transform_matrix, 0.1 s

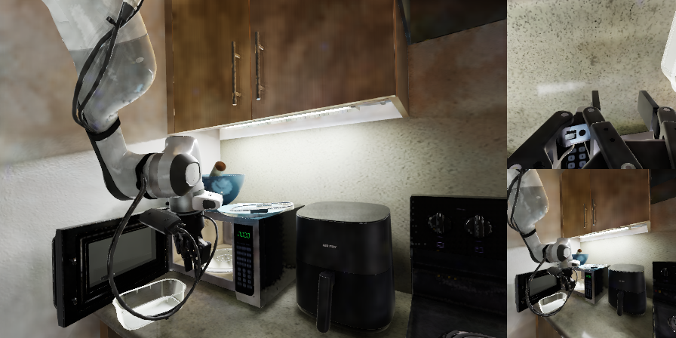R 548 101 165, 15 3 -99, 34 94 8, 42. Camera 6 -293 425, 93 37 0, 37 -93 -2
matrix: -0.929 0.341 0.147 0.548 0.349 0.937 0.034 0.101 -0.127 0.083 -0.988 0.165; gripper: 0.042

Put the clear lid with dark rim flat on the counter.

matrix: -0.942 0.306 0.138 0.549 0.317 0.946 0.066 0.062 -0.110 0.105 -0.988 0.180; gripper: 0.043
